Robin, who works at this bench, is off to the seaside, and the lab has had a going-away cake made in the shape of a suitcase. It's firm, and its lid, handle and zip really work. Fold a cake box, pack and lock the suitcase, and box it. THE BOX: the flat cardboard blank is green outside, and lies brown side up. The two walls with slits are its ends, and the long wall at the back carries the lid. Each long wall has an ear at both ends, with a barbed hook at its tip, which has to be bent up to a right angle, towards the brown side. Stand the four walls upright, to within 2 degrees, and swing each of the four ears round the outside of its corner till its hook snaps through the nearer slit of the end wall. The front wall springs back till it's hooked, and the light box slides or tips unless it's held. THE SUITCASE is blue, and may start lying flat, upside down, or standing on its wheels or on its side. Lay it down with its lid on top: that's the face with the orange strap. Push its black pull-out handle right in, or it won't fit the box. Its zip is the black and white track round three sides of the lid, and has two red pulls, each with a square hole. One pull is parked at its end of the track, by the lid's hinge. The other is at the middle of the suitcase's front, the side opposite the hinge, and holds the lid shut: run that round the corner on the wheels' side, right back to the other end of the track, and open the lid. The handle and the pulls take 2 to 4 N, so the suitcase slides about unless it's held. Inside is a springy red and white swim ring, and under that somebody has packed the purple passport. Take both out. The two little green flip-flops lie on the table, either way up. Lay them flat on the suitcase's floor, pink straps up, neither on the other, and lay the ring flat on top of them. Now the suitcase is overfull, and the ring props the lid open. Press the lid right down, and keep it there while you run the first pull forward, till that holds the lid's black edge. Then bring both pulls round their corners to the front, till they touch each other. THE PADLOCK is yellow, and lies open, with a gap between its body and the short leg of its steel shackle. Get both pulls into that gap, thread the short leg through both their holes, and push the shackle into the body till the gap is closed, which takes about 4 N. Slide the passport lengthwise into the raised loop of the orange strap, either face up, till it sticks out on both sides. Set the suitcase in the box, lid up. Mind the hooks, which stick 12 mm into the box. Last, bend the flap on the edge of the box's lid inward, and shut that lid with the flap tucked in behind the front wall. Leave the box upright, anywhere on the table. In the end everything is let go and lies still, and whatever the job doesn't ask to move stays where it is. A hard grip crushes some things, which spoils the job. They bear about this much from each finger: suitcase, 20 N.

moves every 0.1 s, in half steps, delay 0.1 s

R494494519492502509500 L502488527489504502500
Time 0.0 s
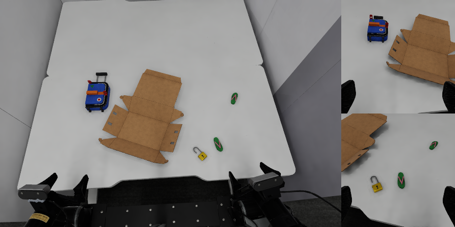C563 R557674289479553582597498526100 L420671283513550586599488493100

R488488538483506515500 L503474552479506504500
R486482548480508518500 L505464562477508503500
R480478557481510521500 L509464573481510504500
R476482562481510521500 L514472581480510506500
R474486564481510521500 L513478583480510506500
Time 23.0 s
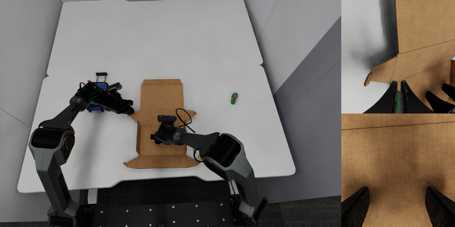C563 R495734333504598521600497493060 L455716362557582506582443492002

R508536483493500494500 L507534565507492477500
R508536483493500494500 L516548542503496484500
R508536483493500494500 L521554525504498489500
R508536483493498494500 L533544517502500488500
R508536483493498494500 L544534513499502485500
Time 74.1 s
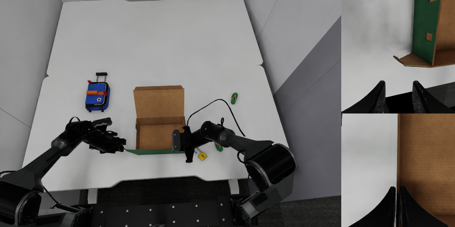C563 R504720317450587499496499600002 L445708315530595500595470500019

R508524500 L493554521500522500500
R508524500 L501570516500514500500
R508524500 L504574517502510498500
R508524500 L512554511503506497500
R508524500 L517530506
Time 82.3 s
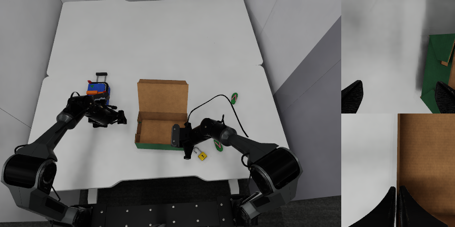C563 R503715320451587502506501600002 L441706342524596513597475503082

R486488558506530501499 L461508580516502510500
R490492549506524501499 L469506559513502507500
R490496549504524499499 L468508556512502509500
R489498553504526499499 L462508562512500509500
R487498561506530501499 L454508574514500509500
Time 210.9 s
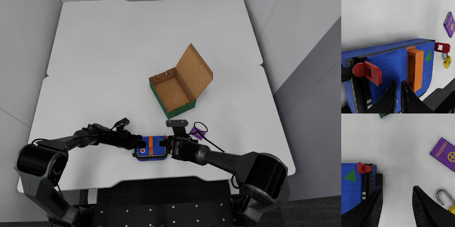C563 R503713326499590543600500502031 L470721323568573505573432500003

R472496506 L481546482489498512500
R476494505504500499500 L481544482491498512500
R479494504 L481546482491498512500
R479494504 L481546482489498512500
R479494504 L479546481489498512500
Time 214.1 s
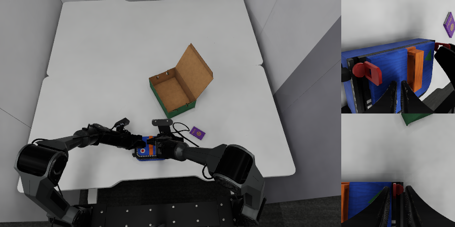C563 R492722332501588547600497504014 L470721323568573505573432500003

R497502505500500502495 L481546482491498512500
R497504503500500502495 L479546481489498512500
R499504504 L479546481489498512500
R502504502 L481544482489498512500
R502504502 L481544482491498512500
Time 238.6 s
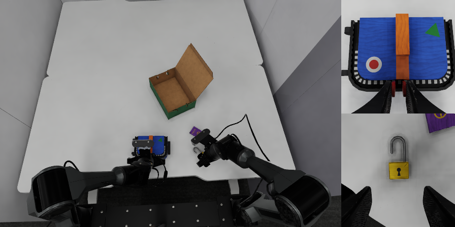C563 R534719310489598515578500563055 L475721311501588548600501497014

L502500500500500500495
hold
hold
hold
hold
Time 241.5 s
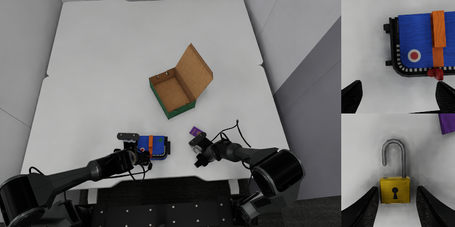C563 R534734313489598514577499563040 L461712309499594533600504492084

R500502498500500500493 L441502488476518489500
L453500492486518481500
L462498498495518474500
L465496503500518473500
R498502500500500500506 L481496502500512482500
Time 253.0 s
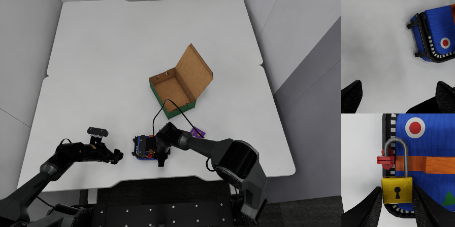C563 R485723314481598500500499600032 L439710311528593524593479471084

R509500498
R509500498
R506500499
R504500499
R504500499
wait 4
R500500500500502500515
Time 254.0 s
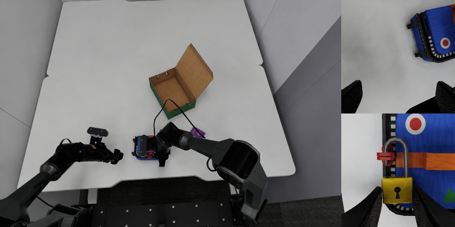C563 R486723314482598500500500600032 L439710311528593524593479471084

R498500500500502500515
R496500501500500500508
R496498501
R496472501
R496444501
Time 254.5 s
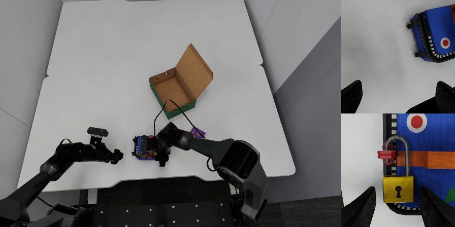C563 R486723314482598500500500600046 L439710311528593524593479471084

R502428509502504502516
R509424516501506504516
R532454533501514504509
R549482547501520504500
R560502554501522504500
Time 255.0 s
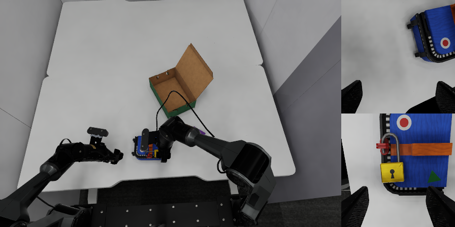C563 R488713316481598500503500600062 L439710311528593524593479471084

R567512549499524504500
R565512549501524506500
R563510548503524507500
R564510544505524507500 L526502503493496505500
R567510543505524507500 L549502508486494509500
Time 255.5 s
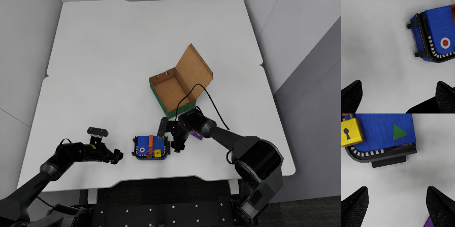C563 R505715326482598503522502597062 L440710311528593524593479471084

R569510541505526507500 L565502514479490512500
R572510538505526507500 L569504513482486517500
R573510532507526506500 L572506509486484519500
R573510530507526506500 L574508510488484520500
R574510526507526506500 L572506507493482521500
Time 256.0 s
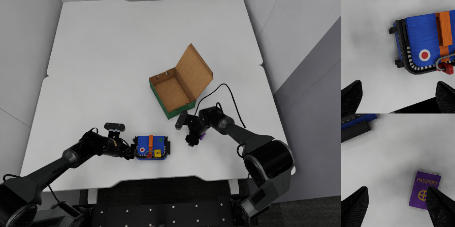C563 R521719333481598507540501591062 L454710313519597517597484481084

R575510522507526506500 L573506505500482520500
R570508519505524503500 L565506504504482519500
R550504515505518503500 L546504504503486513500
R524500511505510503500 L538504502506488511500
R506498509505504503500 L535504501506492509500
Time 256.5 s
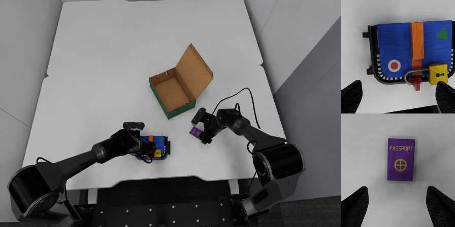C563 R536721336481597512555501584062 L469711315507598518599494492084

R498496508 L533502501506492509500
R498496508 L526502501507494508500
R499496506 L520502500505494507500
R497496505 L516502501505496507500
R497498505 L516502501505496507500
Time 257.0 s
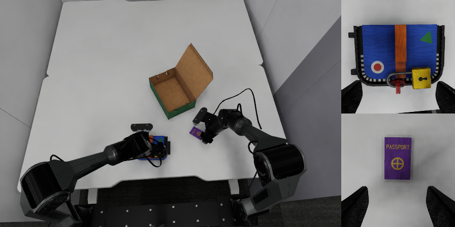C563 R536721336480597513556500583062 L475711314504597522600497497084

L516502501505496507500
L516502501505496505500
L512500501503498505500
L506500501
hold
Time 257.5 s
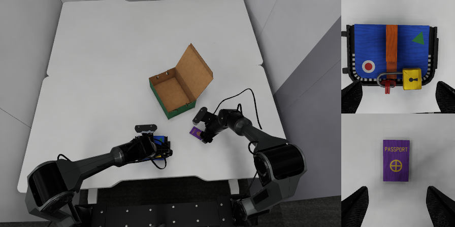C563 R536721337480597514556500583062 L479711314502597525600498499084

hold
L497502503
hold
hold
hold
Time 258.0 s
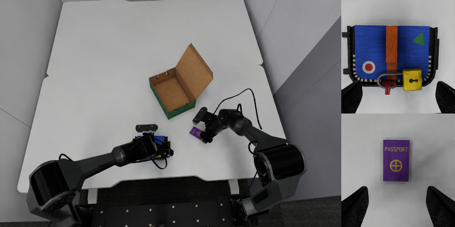C563 R536721337480597514556500583062 L479711315500597525600500499084

hold
hold
L502520498
L502538498
L502542498
L503542497
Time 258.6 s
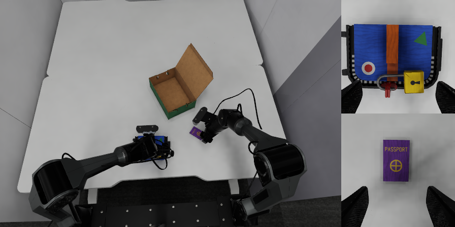C563 R536721337480597514556500583062 L478714315499597525600501500084

L503536497
L502532498
L500528498
L500524498
L500520498
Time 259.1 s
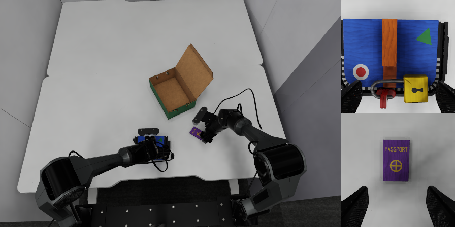C563 R536721337480597514556500583062 L479721314499597525600501500084

L500514498500500500495
L500508498500500500495
L495506497500500498493
L490504498500500498493
L488504498500500498493
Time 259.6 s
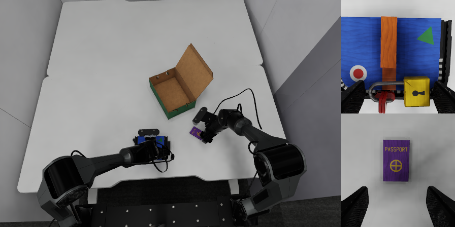C563 R536721337480597514556500583062 L479722314498597525600502500076

L488502498498500498493
L490502500498500498493
L494502499498500498493
L494502499498500498493
L496502499498500498493
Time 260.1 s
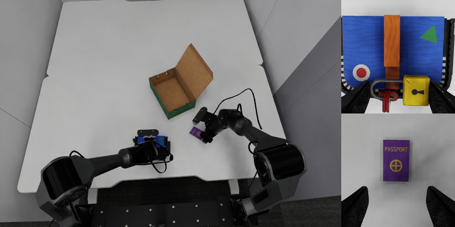C563 R536721337480597514556500583062 L478722314498597525600502499064

L494502499498500498493
L496502499500498498493
L498502500500498498493
L500502500500498500493
L502502498500500500494
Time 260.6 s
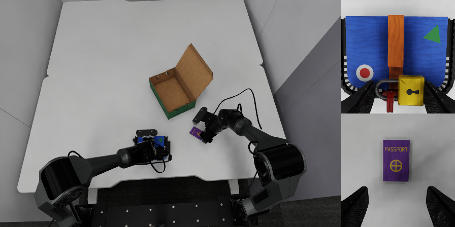C563 R536721337480597514556500583062 L477722314499597525600502499054

hold
hold
R495528503 L502502500500500500518
R489558504500502500500 L502500500500500500518
R489560504 L498502500500500500510
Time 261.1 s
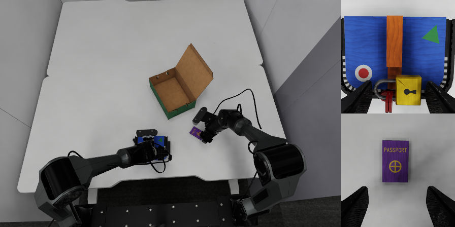C563 R536721337480597515556499583062 L477722314499597525600501499060

R489556502 L494502499
R489552504 L494502499
R489544502 L494472499
R492536500 L494442499
R494522499 L473430500494504501500
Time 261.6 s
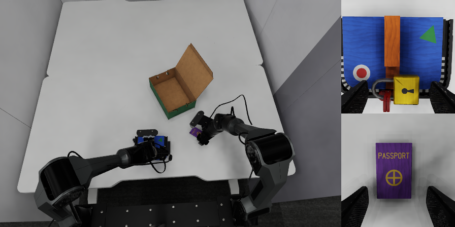C563 R534733338480597515557499582062 L477721314500597526600501499070

R497514497 L456430503491510496500
R497510495498500500495 L434454502490516492500
R497508495498500500495 L423474498488520487500
R499506496498500498490 L417488495489522485500
R500504498498500500490 L450490495495518487500
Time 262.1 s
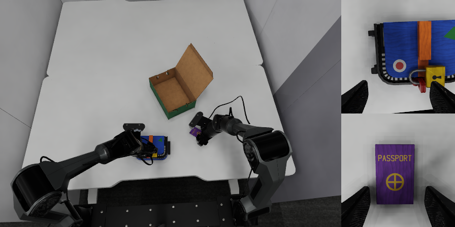C563 R533734338480597515557499582056 L464712314503598517600498493070

R500502500498500500490 L454488496501518484500
R502502500498500500490 L446486495507518479500
R502500500500500500490 L438486495509520477500
R502500500500500500491 L453488498508516481500
R500500500500500500494 L465488501513514486500
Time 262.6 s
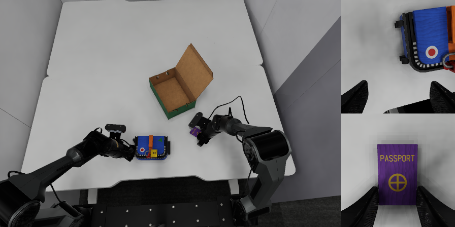C563 R533735338480597515557499582040 L450712312516598514598487482070

R500500500500500500495 L469488502515510487500
R500500500500500500495 L471488500517510489500
R500500500500500500505 L477490501514508491500
L483490503514506493500
L485490505512506492500
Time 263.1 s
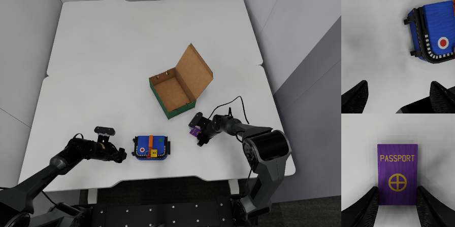C563 R533735338480597515557499582039 L443711310523596518595482476070

L487490505511504494500
L489490506511504494500
L489490506511504494500
L491490506511504494500
L497490505509504496500
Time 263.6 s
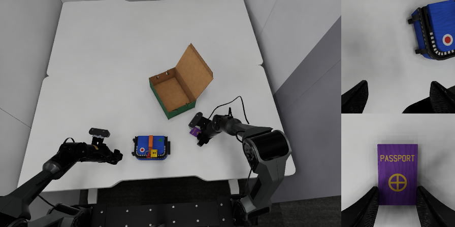C563 R533735338480597515557499582039 L440711310526594522594480473070

L501490506507502497500
L503490507507502497500
L503490507507500497500
L503492507506500499500
L503492507
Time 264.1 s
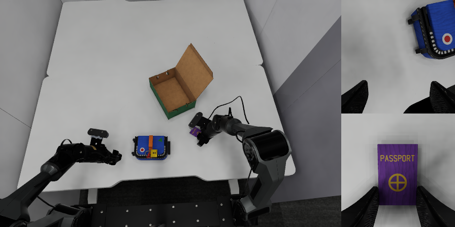C563 R533735338480597515557499582039 L439711310528593523594479471070

L503492507
L501496504
L502498502
hold
hold
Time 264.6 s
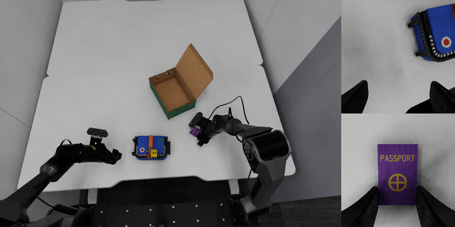C563 R533735338480597515557499582039 L439710310528593525594480472070

hold
R500470500
R500442500
R498418500
R496406499
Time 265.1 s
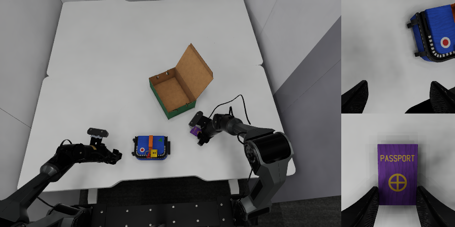C563 R533731338480597514557500582039 L439710310528593525594479472070

R469424491500486498500
R443446482500470498500
R450468483500474498500
R445474482500472498500
R435474480501466496500
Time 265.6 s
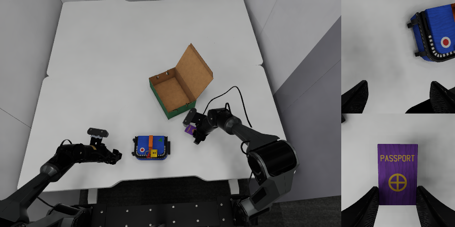C563 R526721336479597511548500588039 L439710310528593525594480471070

R446478484501472496500
R441482481501468496500
R433484478499464496500
R446486482499470496500
R441486479499468496500
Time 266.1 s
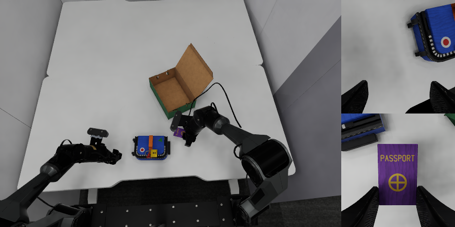C563 R513717332479598507528499596039 L439710310528593525594480471070

R438484476499466496500
R447486481499470496500
R451490481499472496500
R456496485501476496500
R458498487501478496500
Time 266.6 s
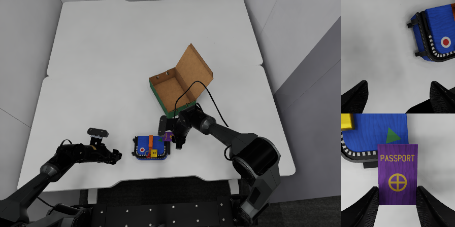C563 R502716329481598502509499600039 L439710310528593525594480471070

R467506491500484498500
R478512495500490498500
R486514497
R488512499
R489506502
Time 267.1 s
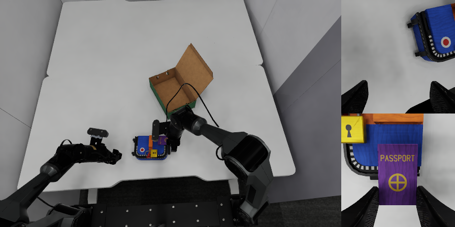C563 R497718327483598500501501600039 L439710310528593525594480471070

R487504505
R482504506
R480506506
R484502507
R488496508
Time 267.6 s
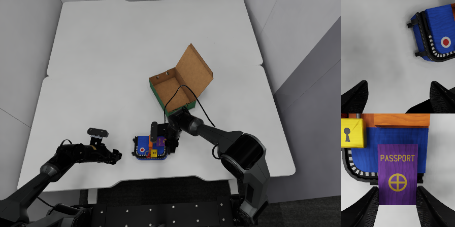C563 R496721326484599499500501600039 L439710310528593525594480471070

R491494506
R492492507
R492492507
R493494505
R493494505
R495496503
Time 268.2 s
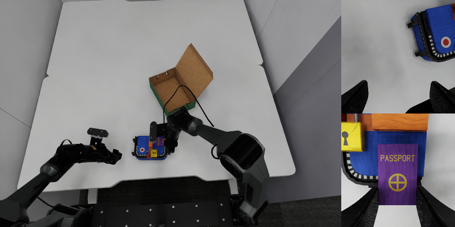C563 R495721327483599499500501600039 L439710310528593525594480471070

R498496502
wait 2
R496502501
R494504501
R491508502
R492512500
R494512499
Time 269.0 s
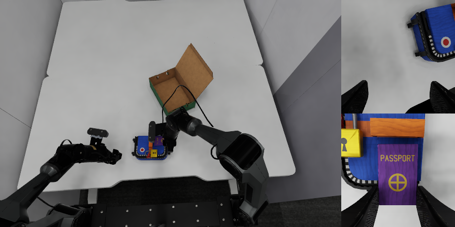C563 R493721327482598501500499600039 L439710310528593525594480471070

R498508500
R500506500
R500504500
R500504500
R500506498
R502504498
hold
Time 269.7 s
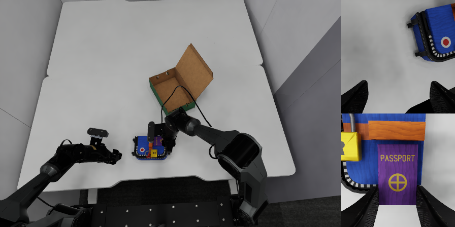C563 R493722327482598501500499600039 L439710310528593525594480471070

hold
hold
R500502498
R499502496
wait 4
R496502499
R492502498
R488500499
R484500499
R480502500499500504500
R480502500499500506500
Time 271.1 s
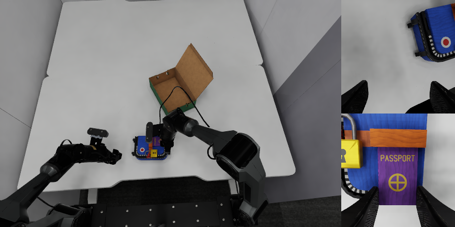C563 R491722327482598501500499600039 L439710310528593525594480471070

R475502501498500508500
R471502500498500508500
R469502500499500506500
R471500500
R474500499
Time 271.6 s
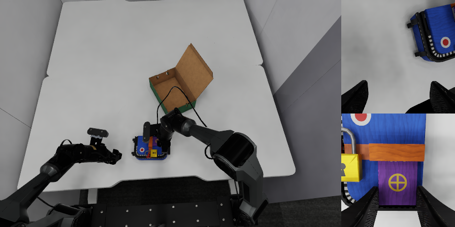C563 R487723327479598501500499600039 L439710310528593525594480471070

R474500497499500504500
R476500497
R476500497
R482500498
R488500498
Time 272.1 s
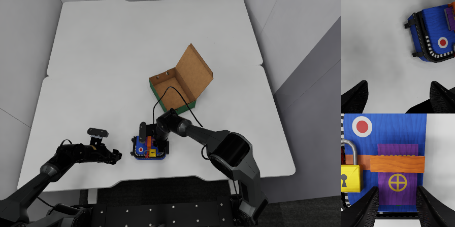C563 R483723328478598501499498600039 L439710310528593525594480471070

R492500498
R495500497
R497500497
hold
hold
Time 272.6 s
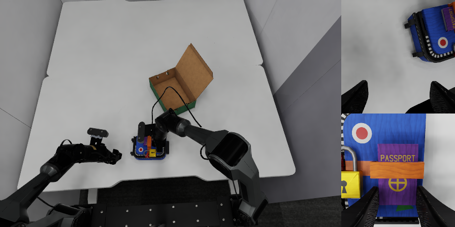C563 R482723328478597501500499600039 L439710310528593525594480471070

hold
hold
hold
R500500500500500502518
R500500502500500500518
R502500502502500500511
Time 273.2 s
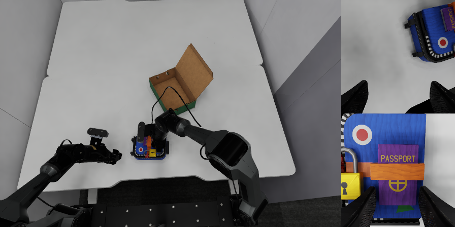C563 R481723328477597501500499600045 L439710310528593525594480471070

hold
R502474502502500500512
R502450500502498502512
R496448501502498519506
R491454502503498535500
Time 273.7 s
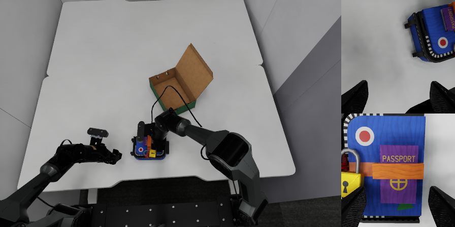C563 R481721327476597500500500600067 L439710310528593525594480471070

R487466503502500547500
R486474509501502551500
R489478512505502536500
R495482513506502520500
R500486510505502507500
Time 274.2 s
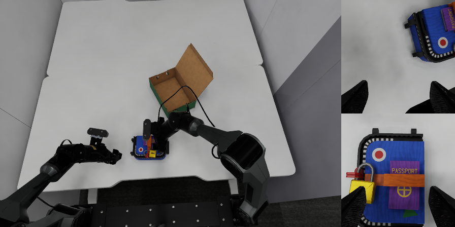C563 R478716326452588498499502600068 L439710310528593525594480471070

R504488511505502503500
R504490509
R504490509
R502492509
R503496507
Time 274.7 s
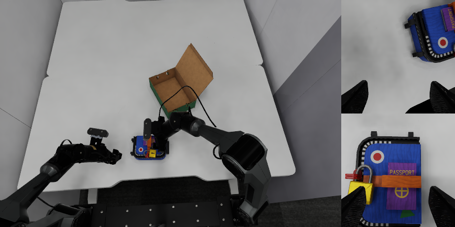C563 R478715326450587500499500600068 L439710310528593525594480471070

hold
hold
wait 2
R492514500498500500495
R485524501498502500495
R481530502
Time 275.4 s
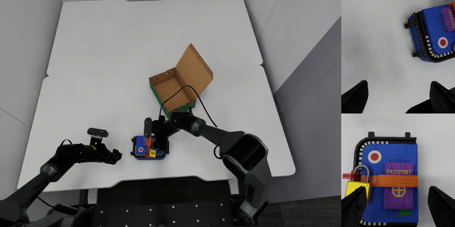C563 R478715327450587501500499600065 L439710310528593525594480471070

R481534502
R484526501
R482522498
R482520500
R482520498
